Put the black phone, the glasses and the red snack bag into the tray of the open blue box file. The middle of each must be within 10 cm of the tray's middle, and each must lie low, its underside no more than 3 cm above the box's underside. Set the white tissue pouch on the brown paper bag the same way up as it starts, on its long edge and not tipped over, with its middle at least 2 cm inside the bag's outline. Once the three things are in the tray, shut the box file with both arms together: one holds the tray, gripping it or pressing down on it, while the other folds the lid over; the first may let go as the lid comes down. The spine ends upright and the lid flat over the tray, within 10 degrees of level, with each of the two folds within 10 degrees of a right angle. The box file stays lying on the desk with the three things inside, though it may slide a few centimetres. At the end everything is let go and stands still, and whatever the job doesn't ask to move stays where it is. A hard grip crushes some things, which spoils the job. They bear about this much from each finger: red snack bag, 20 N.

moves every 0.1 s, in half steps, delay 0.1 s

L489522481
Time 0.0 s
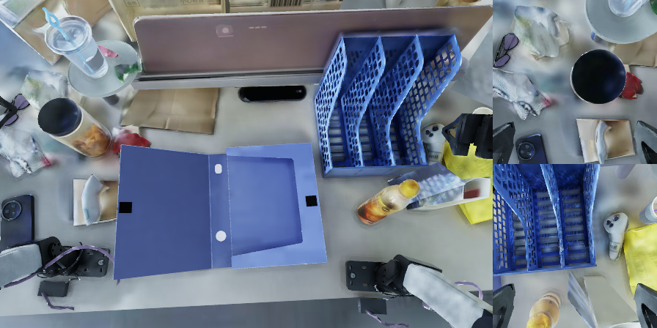C574 R601616301503588548600500494090 L376617312501588547600499499090

L476544463496500500500
L458574430490498499500
L443582411486498497500
L439592401486498497500
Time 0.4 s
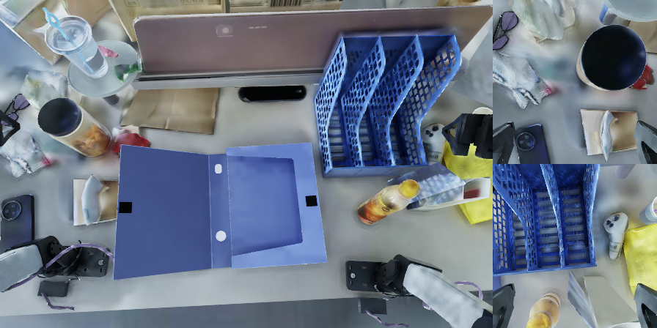C574 R601616301503588548600500494090 L371627305500591541600498504090

L439596399488502497500
L445602403490502501500
L447604407492502504500
L447606411490502507500
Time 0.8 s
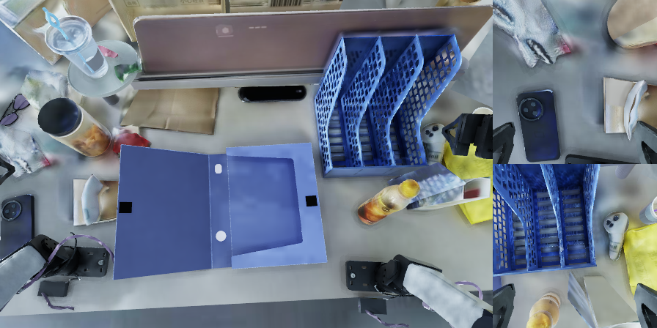C574 R601616301503588548600500494090 L358648284499596529599497515090

L444608415486500507500
L440608419486502505500
L438608421484504505500
L447588437490508507500
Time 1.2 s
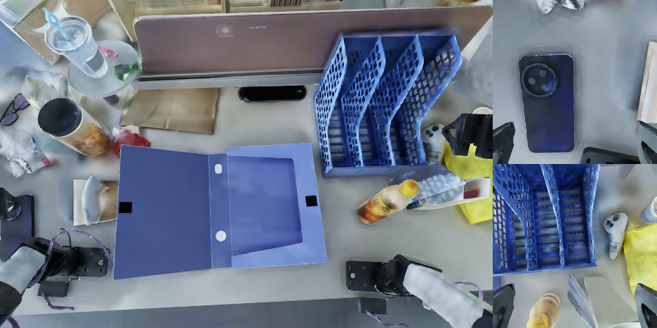C574 R601616301503588548600500494090 L350668268498598519597497523090

L457566452494512508500
L471532475500514508500
L484512491502512506500
L494502500502510504500
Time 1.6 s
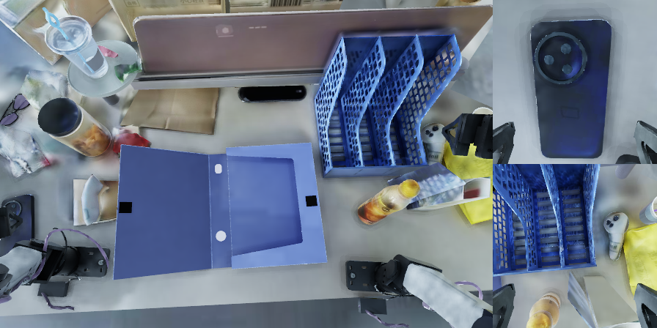C574 R601616301503588548600500494090 L344676263495598517598501521090

L504500500500508500500
L508500498
L510500497
L510500497
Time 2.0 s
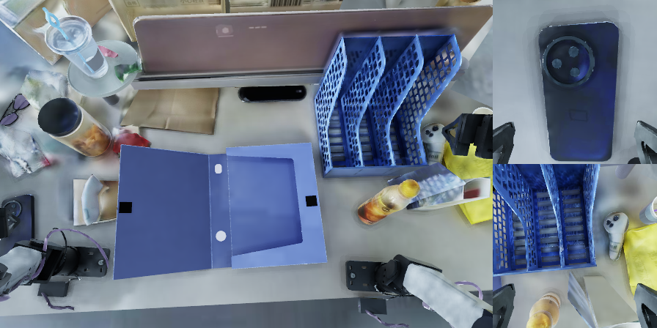C574 R601616301503588548600500494090 L343676263494598518598503519090

L510500497
L510500497
L510500497
L510500497
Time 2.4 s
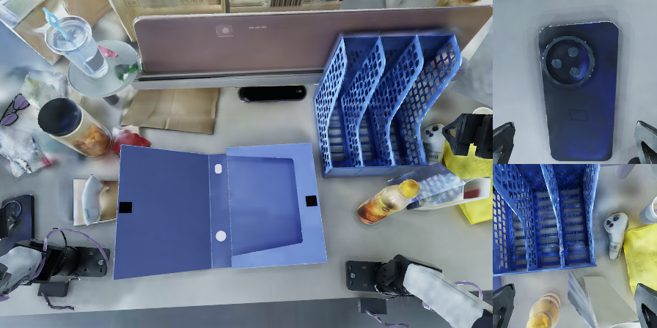C574 R601616301503588548600500494090 L343676263494598518598503519090

L510500497
L508500500
L506500500
hold
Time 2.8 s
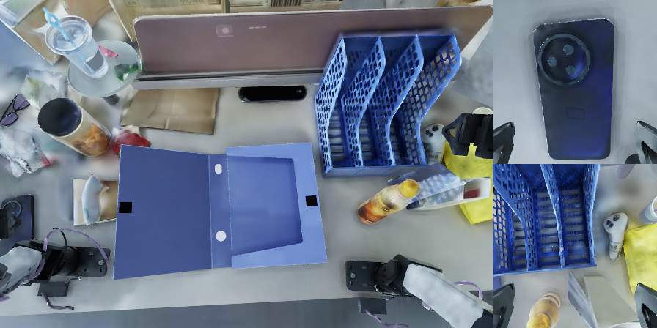C574 R601616301503588548600500494090 L344676262495598517598502518090

hold
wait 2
L502518500502498500500
L502538500502496500500
L500556500
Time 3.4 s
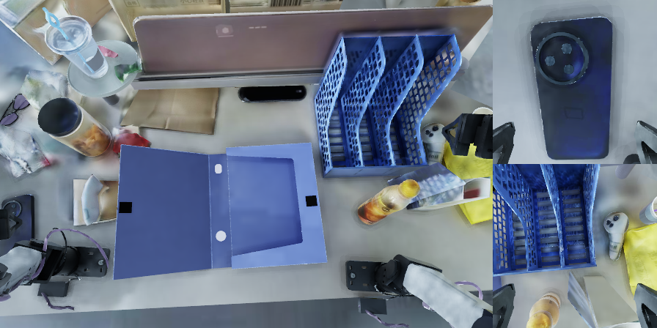C574 R601616301503588548600500494090 L345677262496599517598501518090

L494562502502494502500
L484552507504494506500
L478544509504492508500
L477532511505492510500
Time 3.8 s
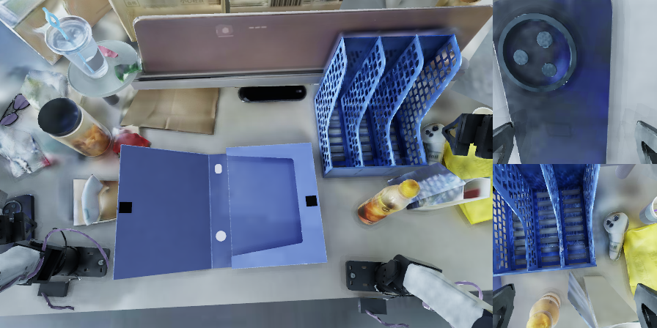C574 R601616301503588548600500494090 L347687261499599516598498519090

L479526511504494508500
L484524509504494506500
L492518506
L490504507502496504500
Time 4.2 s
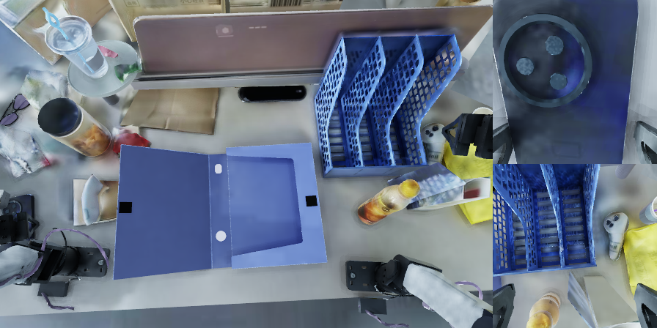C574 R601616301503588548600500494090 L345691262497599516598500520090

L492500506
L494500504
L494500504
L494500504
L494500504
L494500504
L496500504
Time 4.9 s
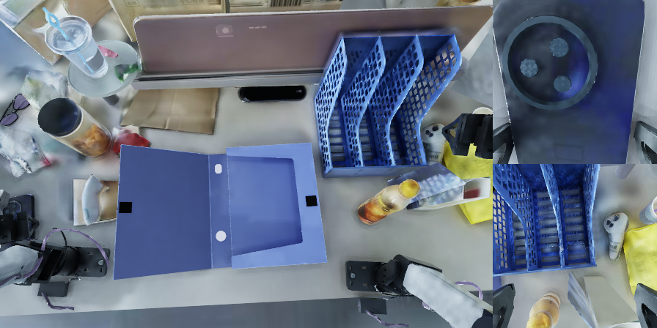C574 R601616301503588548600500494090 L345690262496599517598500521090

L498502504
hold
hold
hold
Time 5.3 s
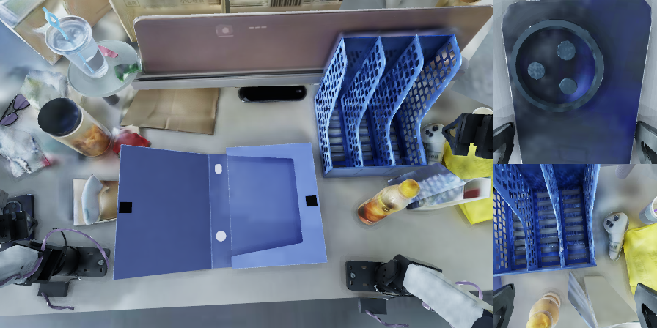C574 R601616301503588548600500494090 L344690262495598517597501522090

hold
hold
L502502500500500500460
L502500500502500500460
L500500500500500500460
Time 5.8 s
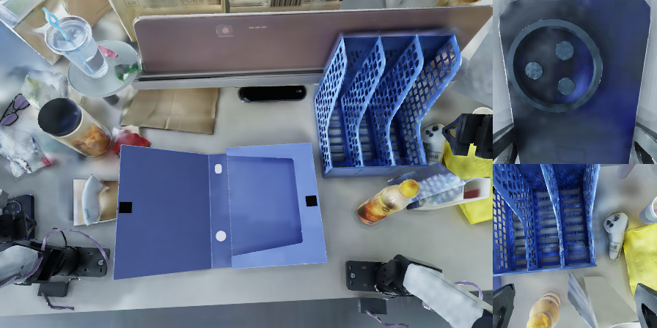C574 R601616301503588548600500494090 L344691262495598517597501523081

L500500500500502500460
L500500502502502500460
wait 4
L497476512502506500490
L493452524502510502490
L498406544504530506490
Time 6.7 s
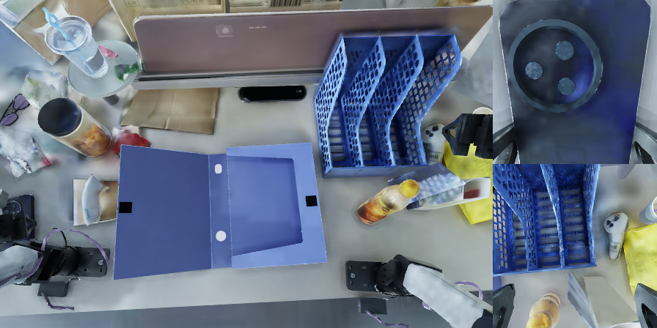C574 R601616301503588548600500494090 L344690262496598517598500522081

L497366562509548514490
L520342569511558517490
L549342566511562515490
L593360555508560508490
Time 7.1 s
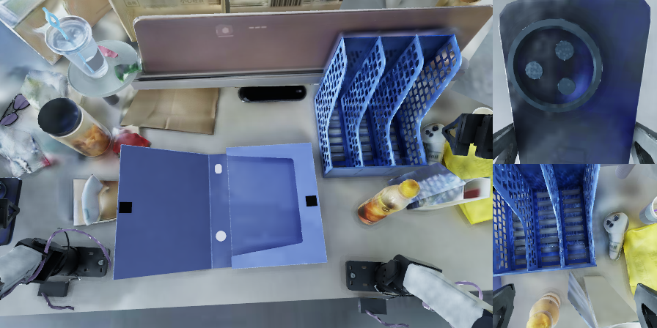C574 R601616301503588548600500494090 L344669275491597524599510494081

L615374548508558502490
L634392539508556498490
L644404533510552495490
L652420526510546493490
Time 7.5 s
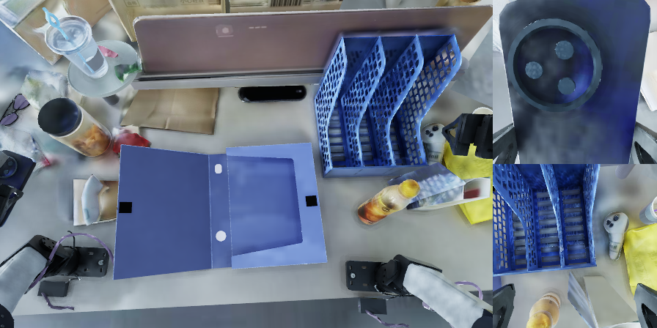C574 R601616301503588548600500494090 L364652284500595530590513458081

L653432522508540492490
L653446518505534490490
L649454518503530490490
L643464519502524492490
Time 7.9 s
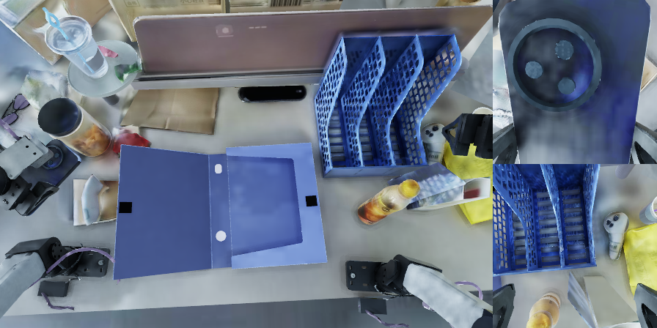C574 R601616301503588548600500494090 L393646287516595527571508430081

L641470525502520492490
L644478527504518496490
L650482530506518496490
L656490530510518495490
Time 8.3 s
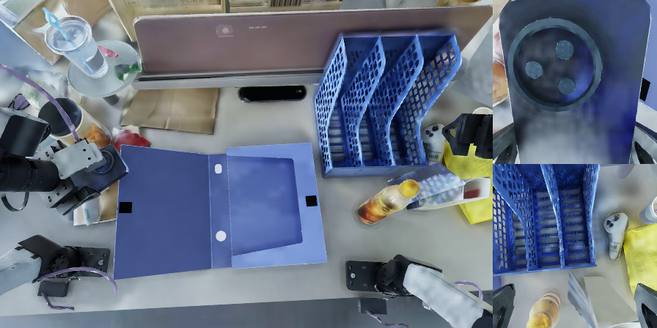C574 R601616301503588548600500494090 L414646286522596515555501417081

L660496528510518495490
L659506520510518495490
L661510516510518495490
L663518506512518493490
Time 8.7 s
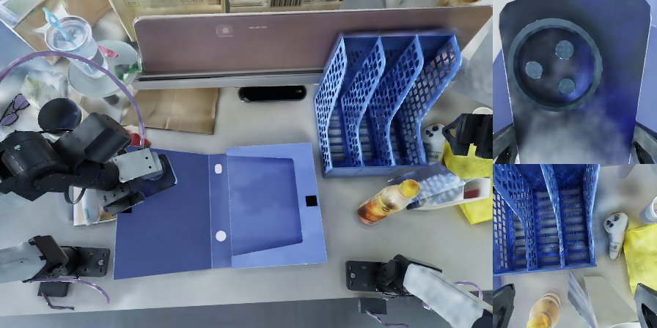C574 R601616301503588548600500494090 L439652284520598506539498408081

L664522499512520493490
L664526489512518493490
L664526487510518493490
L663530482510516493490
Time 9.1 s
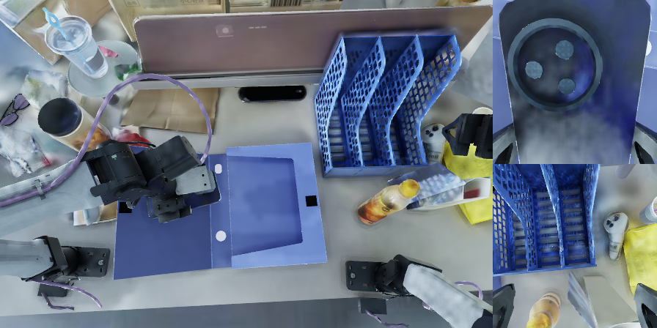C574 R601616301503588548600500494090 L466663279517598501523497403081

L661532478510516493490
L657542476510514493490
L651550476510514493490
L638564487510510495490
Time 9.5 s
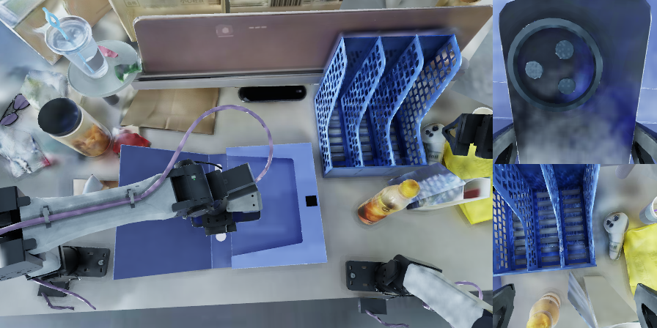C574 R601616301503588548600500494090 L490674272516599498511496401081

L628574497508510496490
L601560509508504494490
L579542514510500493490
L557514515510498491490
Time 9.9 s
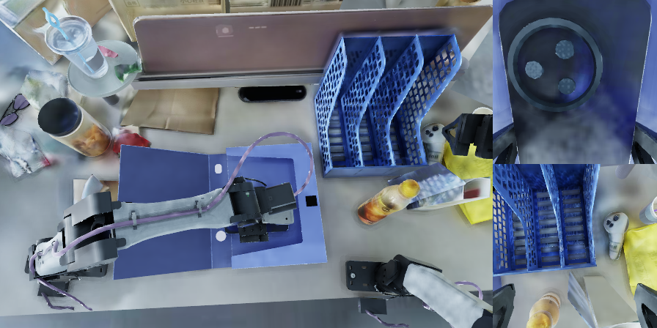C574 R601616301503588548600500494090 L506689269514599497505496400081

L547498516510498491490
L527496515508498496490
L521496515508498496490
L515496513506498496490
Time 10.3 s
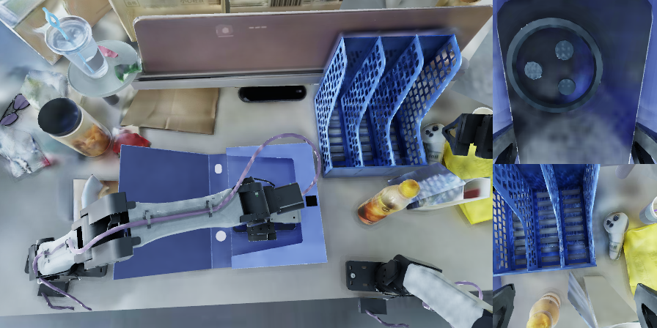C574 R601616301503588548600500494090 L509690270516599498506497400081

L515496511506498496490
L515496511506498496490
L514496509506498496490
L515496511506498496490
L514496509506498496490
L515496511506498496490
L514496509506498496490
L514496509506498496490
L514496509506498496490
L515496511506498496490
L514496509506498496490
L515496511506498496490
L515496511506498496490
L515496511506498496490
L514496509506498496490
L514496509506498496490
L514496509506498496490
